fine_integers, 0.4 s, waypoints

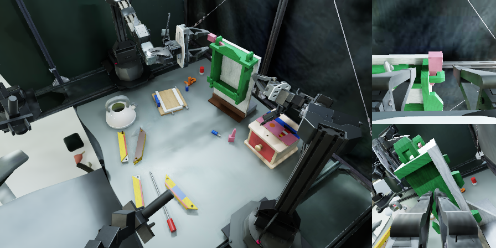R 265 -87 250, -17 98 -4, 86 13 -50, 0. L 195 113 311, 100 -6 0, 0 -1 100, 54. Camera -311 -529 794, 35 55 -76, 84 -55 -1
26512,-8710,24999,-13514,-9487,-6750,0,19541,11308,31065,12395,11640,11712,5353

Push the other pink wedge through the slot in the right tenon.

26809,-10026,25160,-13586,-9321,-6887,36,18505,11192,31166,12388,11607,11617,5410
